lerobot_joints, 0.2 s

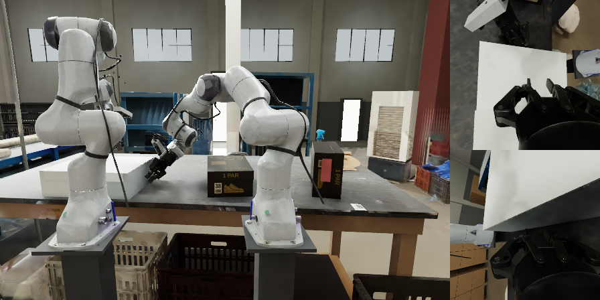R joints 34 52 2 -84 56 112 111, 447 225 45, -54 59 -60, 69 -10 -71, 44. L joints 14 8 2 -121 -15 105 -65, 454 372 198, -29 -35 -89, -96 11 27, 44. Camera -883 -130 437, 98 -2 -19, -2 -100 0
{"right_j1.pos": 33.7, "right_j2.pos": 52.2, "right_j3.pos": 1.5, "right_j4.pos": -83.6, "right_j5.pos": 56.2, "right_j6.pos": 112.0, "right_j7.pos": 110.6, "right_grip.pos": 50, "left_j1.pos": 13.9, "left_j2.pos": 7.8, "left_j3.pos": 2.3, "left_j4.pos": -120.5, "left_j5.pos": -15.3, "left_j6.pos": 104.7, "left_j7.pos": -64.6, "left_grip.pos": 50}

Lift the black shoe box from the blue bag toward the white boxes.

{"right_j1.pos": 33.4, "right_j2.pos": 44.7, "right_j3.pos": 0.9, "right_j4.pos": -90.6, "right_j5.pos": 55.3, "right_j6.pos": 110.6, "right_j7.pos": 109.8, "right_grip.pos": 49, "left_j1.pos": 13.9, "left_j2.pos": 7.5, "left_j3.pos": 2.3, "left_j4.pos": -120.8, "left_j5.pos": -15.3, "left_j6.pos": 104.8, "left_j7.pos": -64.5, "left_grip.pos": 50}
